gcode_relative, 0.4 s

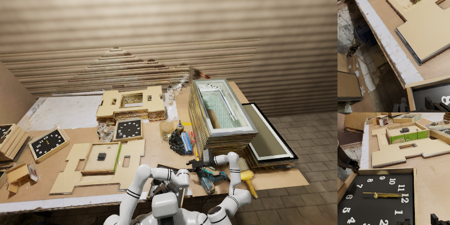R 345 -163 106, 10 83 -55, 98 -19 -11, 40. L 190 94 88, -2 57 -82, 85 -42 -31, 37. Camera -68 -17 1131, 69 -4 -72, -8 -100 -3

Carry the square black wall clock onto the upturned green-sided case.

T1 G91 G1 X1.4 Y15.2 Z-7.8 A0.3 B0.4 C0.1 S39.5
T2 G91 G1 X-6.2 Y4.4 Z-0.4 A2.7 B-6.0 C5.6 S38.4
